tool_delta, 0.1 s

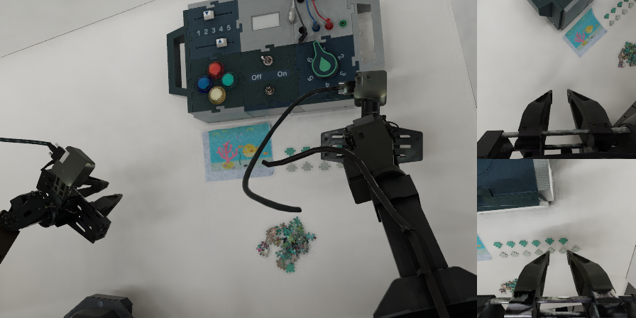R -10 818 70, -1 100 1, 100 1 -2, 33. L -465 722 0, 23 94 24, 78 -3 -63, 30. Camera 859, -29 95 7, 96 29 0

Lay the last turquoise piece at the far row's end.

R473483500503499508501 L500500500500500500501
